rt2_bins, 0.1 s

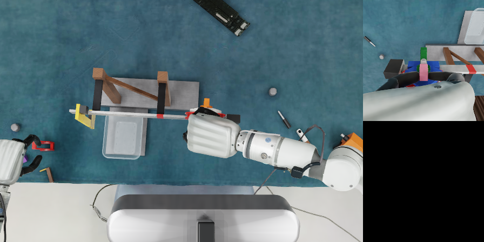R 352 -41 330, 28 -2 -96, 5 100 -1, 13, tips 3 106 104, -9 118 135, -14 82 80, -29 82 69, -48 84 66. L 318 389 188, 28 -53 -80, 94 -2 34, 25, tips -5 97 110, 14 118 137, 14 82 75, 29 81 63, 47 85 58. Camera 218 13 1135, 19 0 -98, 0 -100 0

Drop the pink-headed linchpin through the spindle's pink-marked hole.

0 129 127 128 127 128 127 174 128 127 131 128 132 129 128 128 128 128 128 128 128 128 128 128 128 128 128 128 128 174 128 128 128 128 128 128 128 128 128 128 128 128 128 128 128
